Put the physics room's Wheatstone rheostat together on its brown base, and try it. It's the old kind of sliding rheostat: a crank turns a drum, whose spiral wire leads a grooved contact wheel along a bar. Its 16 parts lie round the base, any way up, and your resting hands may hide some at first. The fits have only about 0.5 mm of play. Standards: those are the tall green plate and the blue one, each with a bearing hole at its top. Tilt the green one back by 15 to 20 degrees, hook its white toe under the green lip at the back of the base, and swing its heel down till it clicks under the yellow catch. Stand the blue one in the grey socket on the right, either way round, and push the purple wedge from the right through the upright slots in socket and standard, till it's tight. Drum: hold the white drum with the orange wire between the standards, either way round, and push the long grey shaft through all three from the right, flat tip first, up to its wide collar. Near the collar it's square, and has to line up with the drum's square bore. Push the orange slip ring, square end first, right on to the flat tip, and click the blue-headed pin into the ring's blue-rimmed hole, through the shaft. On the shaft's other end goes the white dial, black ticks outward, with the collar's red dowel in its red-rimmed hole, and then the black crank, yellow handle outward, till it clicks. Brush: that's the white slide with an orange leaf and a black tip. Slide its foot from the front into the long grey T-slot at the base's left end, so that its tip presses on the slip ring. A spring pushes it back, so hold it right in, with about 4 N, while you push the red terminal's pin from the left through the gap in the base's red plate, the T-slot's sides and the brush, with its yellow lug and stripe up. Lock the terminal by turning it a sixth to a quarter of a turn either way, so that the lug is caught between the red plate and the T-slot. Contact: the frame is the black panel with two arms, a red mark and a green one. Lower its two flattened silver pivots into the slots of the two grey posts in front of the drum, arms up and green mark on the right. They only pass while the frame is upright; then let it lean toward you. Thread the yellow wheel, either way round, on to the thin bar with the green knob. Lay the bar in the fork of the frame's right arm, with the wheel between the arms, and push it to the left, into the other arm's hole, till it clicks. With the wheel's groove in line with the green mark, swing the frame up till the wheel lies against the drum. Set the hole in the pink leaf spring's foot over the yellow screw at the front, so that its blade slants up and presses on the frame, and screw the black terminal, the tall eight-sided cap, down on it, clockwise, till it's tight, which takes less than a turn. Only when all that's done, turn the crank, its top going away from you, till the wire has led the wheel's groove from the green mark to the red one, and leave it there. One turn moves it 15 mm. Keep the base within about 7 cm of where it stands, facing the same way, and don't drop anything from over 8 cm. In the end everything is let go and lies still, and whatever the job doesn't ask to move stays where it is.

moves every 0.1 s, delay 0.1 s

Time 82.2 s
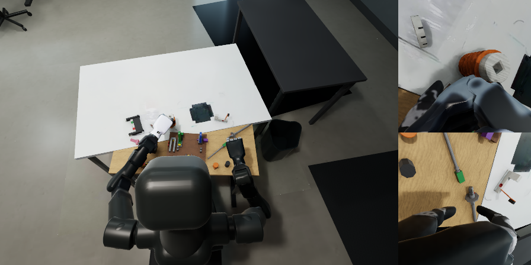C562 R545741362499588548465454582027e580759281 L459755401507590542573466560062e408746309

L509504508506508516500e493481515
L507502510507508517500e492478516
L503500511508508518500
L501498513508507518500
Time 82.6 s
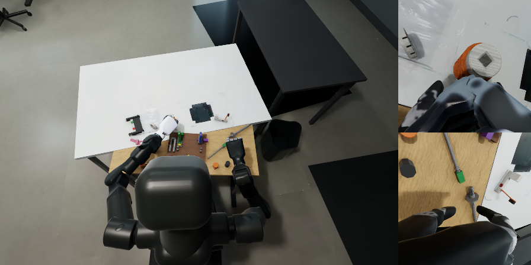C562 R545741362499588548465455582028e580759281 L463758404492586551586481547062e407740314

L502500512508507517500
L502500512508507517500e498478515
L501500511507507517500e497476516
L497497513508507518500
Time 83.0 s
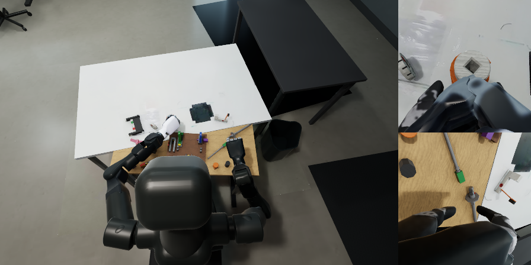C562 R545741362499588548465455582028e580759281 L464760407478578559593498536062e406734319

L496495515509506518500
L497506512507505514500
L500516508504504510500
L501521503502502505500
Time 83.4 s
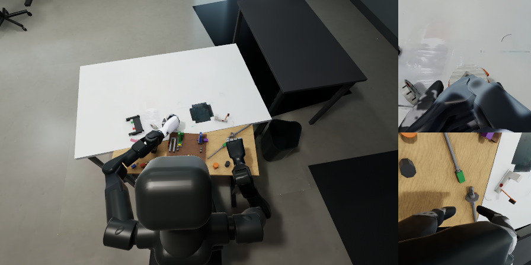C562 R545741362499588548465455582028e580759281 L460761413468566568594514531062e407730322

L505521499
L506518498e507505500
L505518497e506504500
L504511498
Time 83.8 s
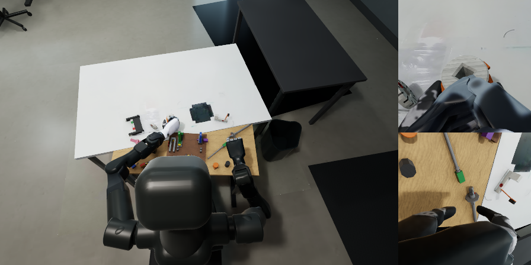C562 R545741362499588548465455582028e580759281 L461768413467565569594515530062e409731322

L504504498
L503502499
L503502499
L503502499
L503501498
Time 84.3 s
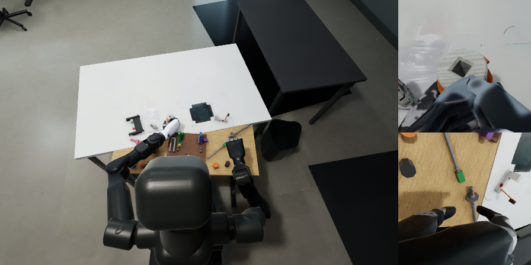C562 R545741362499588548465455582028e580759281 L462768413468565569594515530062e409731322

L502501499
hold
hold
L500500499499500500460
L500500500499500500460
